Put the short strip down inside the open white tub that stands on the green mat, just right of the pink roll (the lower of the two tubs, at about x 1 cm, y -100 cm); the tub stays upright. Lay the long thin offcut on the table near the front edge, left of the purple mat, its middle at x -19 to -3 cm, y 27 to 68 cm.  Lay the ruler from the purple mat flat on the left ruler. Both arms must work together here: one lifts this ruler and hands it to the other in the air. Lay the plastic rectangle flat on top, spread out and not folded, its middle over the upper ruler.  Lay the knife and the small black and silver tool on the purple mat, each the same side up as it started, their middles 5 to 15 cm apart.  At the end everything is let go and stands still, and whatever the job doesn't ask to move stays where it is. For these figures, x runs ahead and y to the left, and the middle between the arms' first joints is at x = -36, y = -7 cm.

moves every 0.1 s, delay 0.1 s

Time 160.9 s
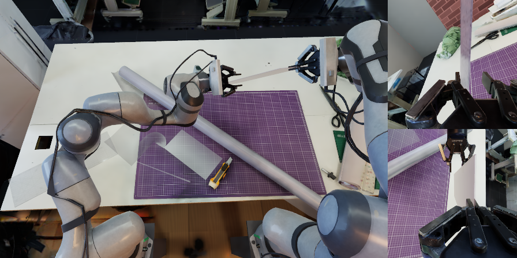C564 R589657387446572544488442580005e581601247 L555697406591528530510555417044e414656318

L514506511500499497500
L515507512
L512506511
L510506510
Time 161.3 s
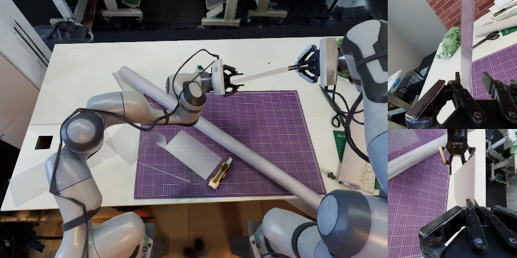C564 R589657387446572544488442580005e581601247 L557698407591528530510555417044e416657318

L507506509
L505506509
L505506509
L505505508
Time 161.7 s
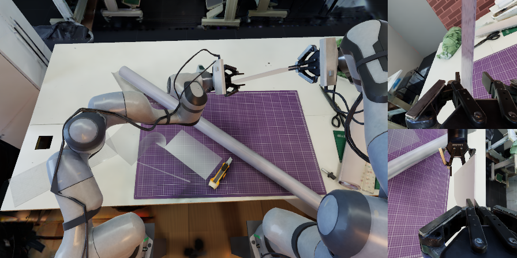C564 R589657387446572544488442580005e581601247 L557698408591528530511555417044e417658319

L505505507
L504504505
L503502503
L501499502
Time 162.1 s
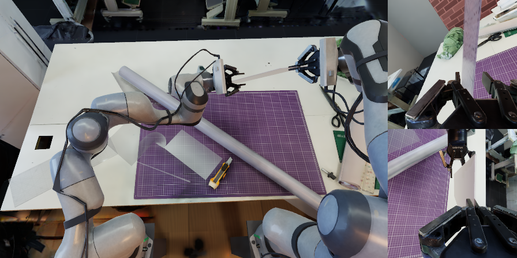C564 R589657387446572544488442580005e581601247 L559700409592526530513553416044e418660320

L499497500
L499496500
L499496499
L499498498
